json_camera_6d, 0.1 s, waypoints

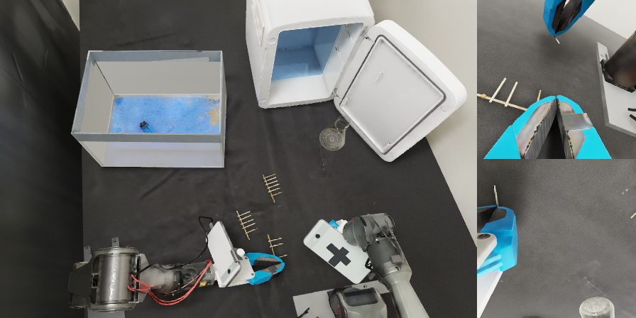R 276 215 924, -2 27 96, -76 -63 16, 1. L 113 291 906, 90 -1 44, 34 65 -68, 0. Camera 968, 1 -36 -93
{"right": {"position": [0.276, 0.215, 0.924], "rotation": [-0.654, 0.726, -0.213, -0.756, -0.634, 0.162], "gripper": 0.001}, "left": {"position": [0.113, 0.291, 0.906], "rotation": [0.282, -0.759, -0.587, 0.339, 0.651, -0.679], "gripper": 0.000}}

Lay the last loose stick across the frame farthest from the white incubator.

{"right": {"position": [0.219, 0.228, 0.913], "rotation": [-0.808, 0.540, -0.235, -0.585, -0.784, 0.207], "gripper": 0.000}, "left": {"position": [0.113, 0.291, 0.906], "rotation": [0.287, -0.760, -0.583, 0.344, 0.650, -0.677], "gripper": 0.000}}
